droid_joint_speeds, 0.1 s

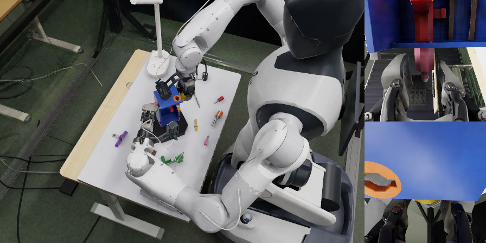R joints 36 -86 -35 -90 49 20 68, 369 10 230, 1 1 -100, 70 -71 0, 40. L joints 62 -49 -53 -79 128 8 59, 473 118 227, 21 -98 1, -1 -1 -100, 36. Camera 110 743 1244, 19 -51 -84, -94 -35 0

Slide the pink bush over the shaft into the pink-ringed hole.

[0.00, 0.00, 0.00, 0.00, 0.00, 0.00, 0.00, 0.70, 0.00, 0.00, 0.00, 0.00, 0.00, 0.00, 0.00, 0.71]
